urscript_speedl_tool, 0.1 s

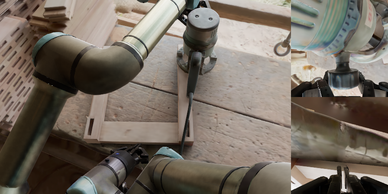R -82 722 240, 29 74 60, -96 21 20, 7. L 186 626 706, 60 72 -34, -68 68 25, 53. Camera 768, -7 85 52, 100 8 0

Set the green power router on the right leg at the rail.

speedl(in_tool([-0.035, -0.070, -0.029, -0.57, 0.31, 0.77]), a=5) # right
rq_move(198) # right
speedl(in_tool([0.000, 0.000, 0.000, 0.00, 0.00, 0.00]), a=5) # left
rq_move(219) # left
